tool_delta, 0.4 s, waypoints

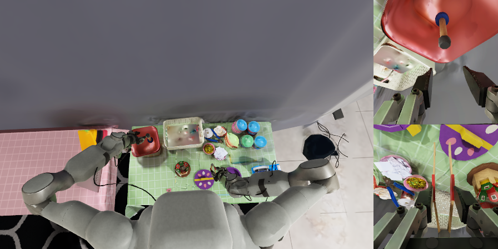R 141 1347 232, -30 85 44, -84 -1 -55, 30. L -282 1282 428, 30 83 47, -84 0 53, 41. Camera 1486, -1 93 36, 100 1 0

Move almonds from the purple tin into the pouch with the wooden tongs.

R529468491518501529498 L500500500500500500501
